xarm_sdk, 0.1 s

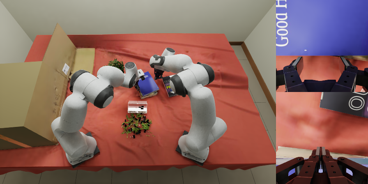R 580 -177 57, -11 23 -97, -91 -42 0, 1. L 491 7 53, 6 -13 -99, -91 -42 0, 60. Camera -186 8 1181, 48 -1 -88, -2 -100 1
right.set_servo_cartesian([579.5, -177.2, 57.3, 179.9, 14.9, -65.4])
right.set_gripper_position(12)
left.set_servo_cartesian([491.0, 6.8, 53.3, -179.9, -8.0, -65.1])
left.set_gripper_position(602)

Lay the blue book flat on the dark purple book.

right.set_servo_cartesian([576.8, -178.3, 58.5, 179.7, 15.0, -65.4])
right.set_gripper_position(3)
left.set_servo_cartesian([489.7, 9.5, 53.2, -179.9, -7.9, -65.0])
left.set_gripper_position(600)
